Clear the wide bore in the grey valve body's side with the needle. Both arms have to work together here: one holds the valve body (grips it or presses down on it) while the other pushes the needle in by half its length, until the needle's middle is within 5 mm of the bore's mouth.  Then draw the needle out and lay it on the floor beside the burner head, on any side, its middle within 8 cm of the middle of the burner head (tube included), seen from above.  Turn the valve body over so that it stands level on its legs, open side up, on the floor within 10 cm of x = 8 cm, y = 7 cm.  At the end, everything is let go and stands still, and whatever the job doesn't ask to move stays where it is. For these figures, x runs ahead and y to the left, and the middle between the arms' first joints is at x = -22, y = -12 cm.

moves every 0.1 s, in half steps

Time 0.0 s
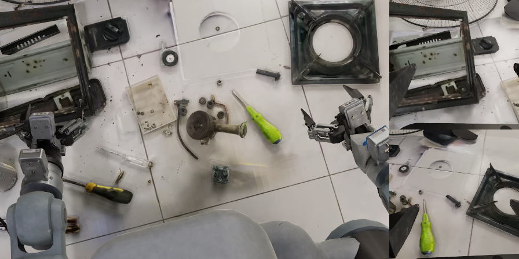C581 R564814319465558574590500543102e614724190 L426813317496558581600499506101e437761165

L526512491488502499460
L553526483476502499460
L559516490480504500468
L559516490478504499487e379496539
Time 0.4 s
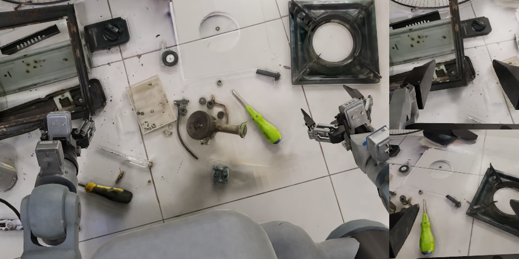C581 R564814319465558574590500543102e614724190 L434817314497569572600498506063e435762170

L560522486473502500500e281476577
L559524482472508504500e302472594
L569530476471510504500e355476612
L568528480472510504500
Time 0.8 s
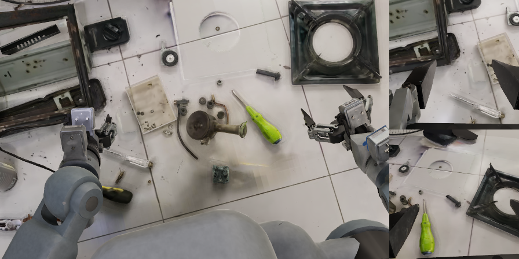C581 R564814319465558574590500543102e614724190 L444822310498581559600499505061e405759184

L558520488479506502500
L554522489477506501500e469500598
L559528484473504500500e479500608
L549520492479504504500
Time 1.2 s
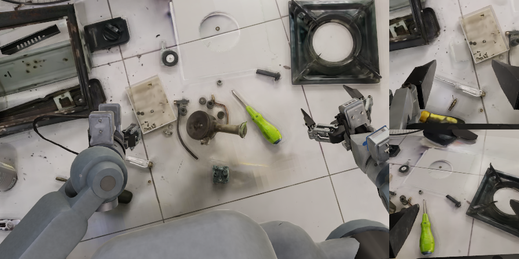C581 R564814319465558574590500543102e614724190 L457827306500590543600499502061e398759204

L554522489477504501500
L561528483473504500500e515506589
L549522490477504501500e513502583
L550524488477504501500
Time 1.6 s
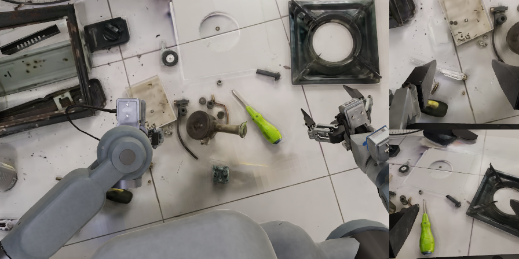C581 R564814319465558574590500543102e614724190 L468832302501596526600499499061e402761220

L555528483473504500500
L553524483477504501500e530502568
L544524485487502503500e519496555
L552526478491502502500
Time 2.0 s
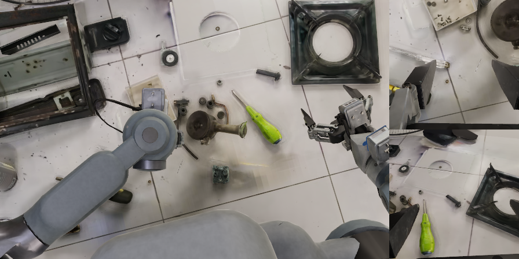C581 R564814319465558574590500543102e614724190 L480837298501599511600499497061e409763232

L557528472490502500500
L556528469498500500500e519502525
L554528467506498501500e510498521
L557528465508500502500
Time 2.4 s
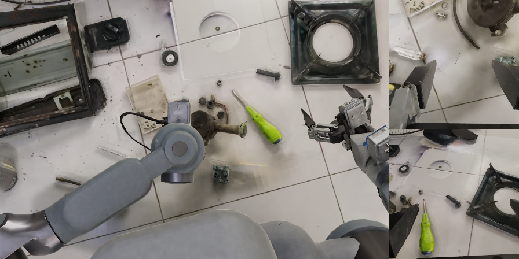C581 R564814319465558574590500543102e614724190 L492843293501599512600499498061e414764236

L540516478
L539518472504500499500e508496520
L547522471508498500500e514498521
L553524464508502502500
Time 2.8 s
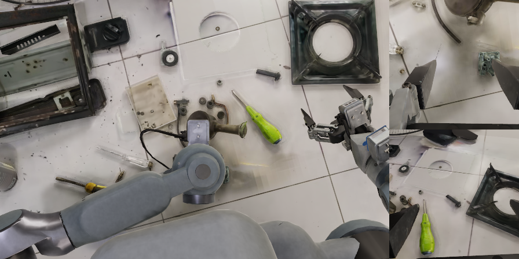C581 R564814319465558574590500543102e614724190 L501846287501599517600499499061e418765238

L536518475
L529516478502500500500
L528514484504498501500
L532514476504500499500e518504504
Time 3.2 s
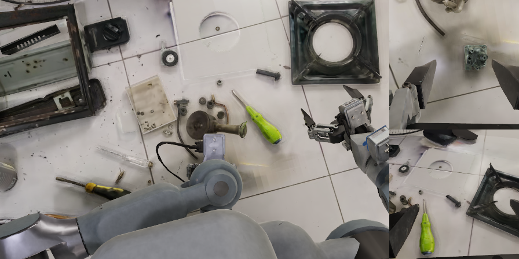C581 R564814319465558574590500543102e614724190 L508849283501598519600499500061e423767237

L522512482e510500508
L514508491
L515506495
L514506493504500501500
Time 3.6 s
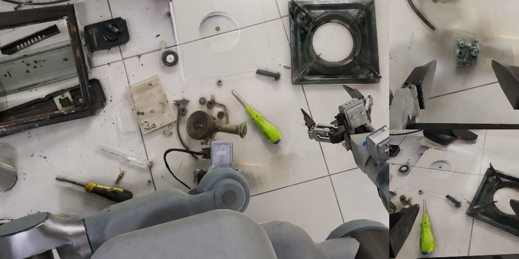C581 R564814319465558574590500543102e614724190 L511851281501598521600499500061e425767238

L512506490
L513508486
L512506492
L507504495
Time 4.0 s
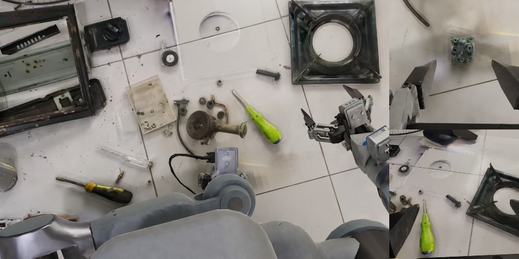C581 R564814319465558574590500543102e614724190 L513852280501598522600499500061e427768237

L505502497
hold
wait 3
L499528504
L499550506
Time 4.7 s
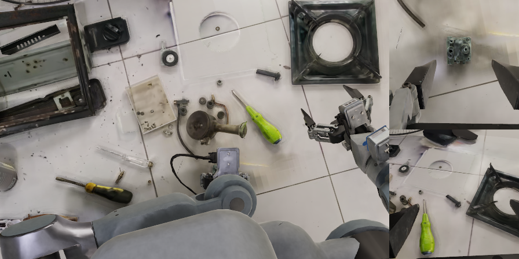C581 R564814319465558574590500543102e614724190 L514853280502597522600498499061e428768237

L491552504500498502500
L495542503
L499534504
L497530503
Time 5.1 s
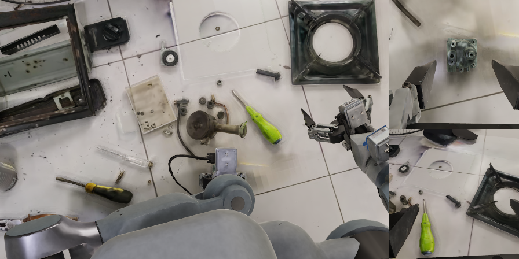C581 R564814319465558574590500543102e614724190 L514863281501598522600499500061e430768237

L497524503
L497520503
L499516504
L499514504
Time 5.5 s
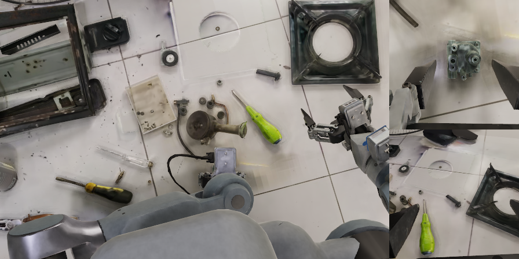C581 R564814319465558574590500543102e614724190 L513866282501598522600499500061e430769237

L499514504e506504491
L499516504e506504491
L498512500
L498504502
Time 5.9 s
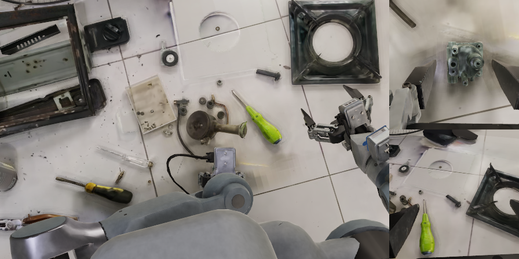C581 R564814319465558574590500543102e614724190 L513869282501598522600499500061e432769236

hold
hold
hold
L500500500500500500460
L500500500500500500460
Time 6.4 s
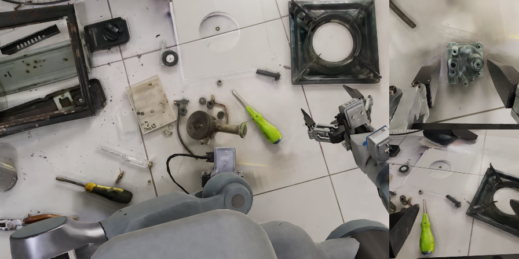C581 R564814319465558574590500543102e614724190 L513869282501598522600499500045e432769236

L500500500500500500460
L500500500500500500462
L500500500500500500462
L500500500500500500462
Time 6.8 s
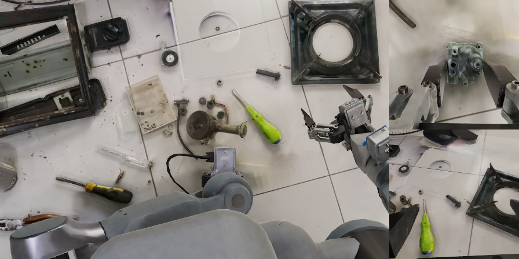C581 R564814319465558574590500543102e614724190 L513869282501598522600499500039e431769236

hold
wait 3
R486506497492504498460 L494478501501498496490
R475510493486506497460 L488456499502498492490
R457506493482508496460 L479440502502496490490
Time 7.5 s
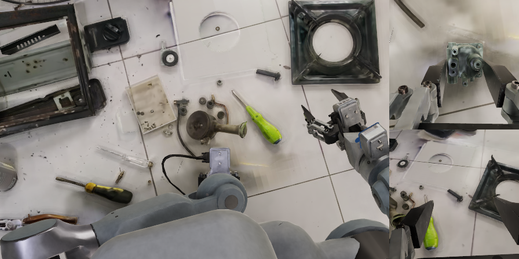C581 R562816317469564570592501540066e614726191 L511864282503597522600496501039e426768234

R453510492480510496460 L478430506503496488490
R448506493480510498460 L476428509505496487490
R441512491476512497465 L474446515507494477490
R433514490471514494481 L474464517507490467490
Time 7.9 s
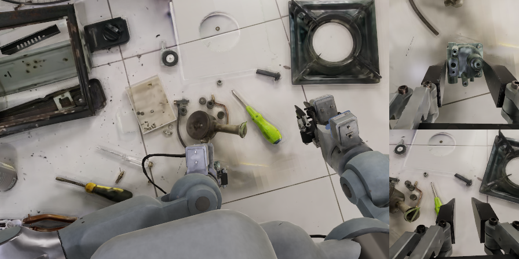C581 R554820315477576561595503532020e610733193 L507854283513596525599485504039e415765231

R424514490471514494493e528542606 L463478521508488465490e414470443
R426512492470514496500e576508670 L463484521508490465490e423468440
R434522482467510491500e556514684 L458488522507488467490
R430522483466512488500e504540662 L456490525507488467490
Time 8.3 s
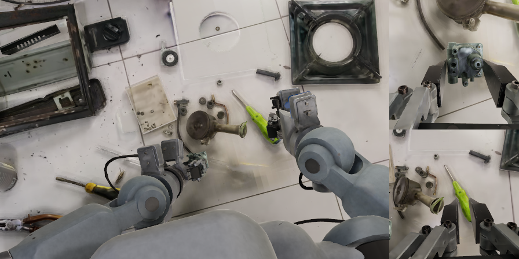C581 R540824311487589543598505519013e617740219 L500850288535588533591460510039e398758220

R433520490470512489500 L456490525508488465490
R434520492471512492500 L452494524507488467490
R436524484469514493500e430564587 L450496524507488469490
R439524487469514491500e425554582 L452496524505488466490
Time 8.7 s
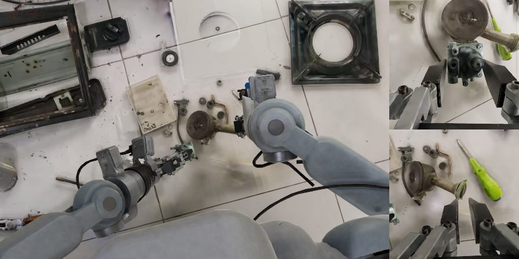C581 R526829306497598518600501506013e605754243 L492847294556571542574434513039e388751212

R442526483469514491500 L449498526505488466490
R443528481471516492500 L443502527507486469490
R449532481489516494500 L452502522506488473490e497498475
R457534482508516493500 L457504517503490478490e502502480
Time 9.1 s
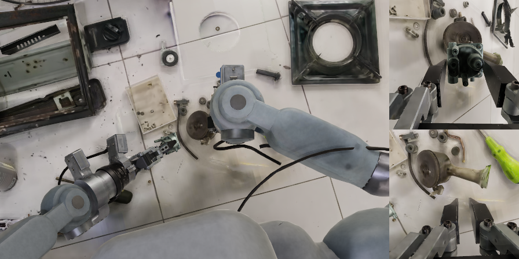C581 R515835303503600506600497493013e596756261 L484845299568555549556418514039e385748207

R442538457509518498500e463524500 L463500519503492478490
R464524470504510499500e484504517 L477502513503494488490
R468522477504508499500 L475504511503494488490
R461530473509514498500 L481494514504494480490
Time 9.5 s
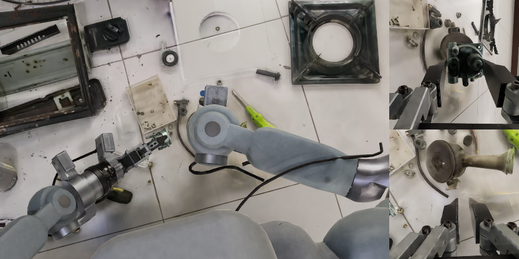C581 R506840298505599511598497483013e590760261 L480844301572544553544411514039e386749206

R447540450508516500500 L465500519505492478490
R471526465504510499500e476512497 L477502513503494488490
R470526467504510499500e475510501 L489508504
R463530474511514498500
